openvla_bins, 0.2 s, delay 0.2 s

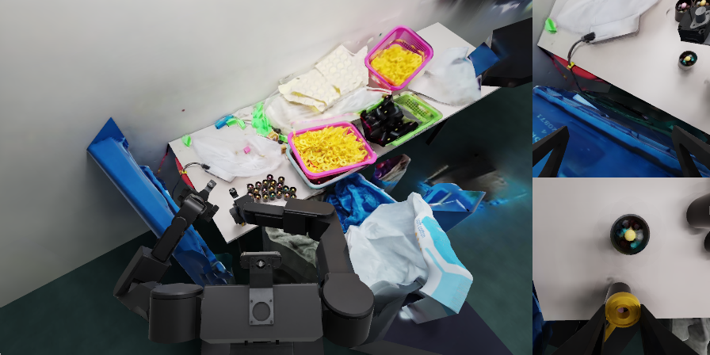R -96 169 1358, -8 41 91, 86 -43 27, 31. L -251 90 1238, -2 -8 100, 80 60 7, 99. Camera 1301, 1 -52 -86

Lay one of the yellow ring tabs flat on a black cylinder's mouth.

127 128 128 128 128 128 160 128 128 128 128 128 128 252
